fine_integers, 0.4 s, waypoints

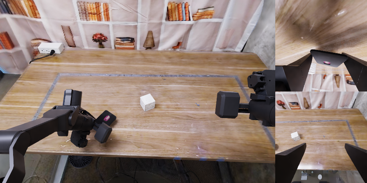R 350 -251 291, 78 0 -63, -1 -100 -2, 86. L 411 187 41, 43 -38 -82, 58 81 -8, 60. Camera 50 28 644, 68 1 -73, 2 -100 0
34986,-25123,29051,-28205,334,-13494,8600,41142,18653,4145,7513,24549,-3363,6010

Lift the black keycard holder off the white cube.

34979,-25105,29073,-28193,324,-13500,8600,41137,18663,3589,7481,24571,-3430,1981
